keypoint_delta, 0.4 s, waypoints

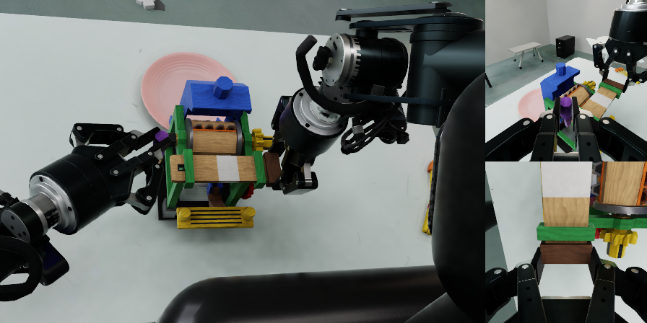R 234 657 353, 1 100 0, -13 0 99, 50. L 49 586 333, 64 27 72, 74 1 -67, 16. Camera 857, 23 85 47, 96 -27 0

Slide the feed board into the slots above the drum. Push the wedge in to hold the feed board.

R495500499497500517501500484 L520501497491502507513503488
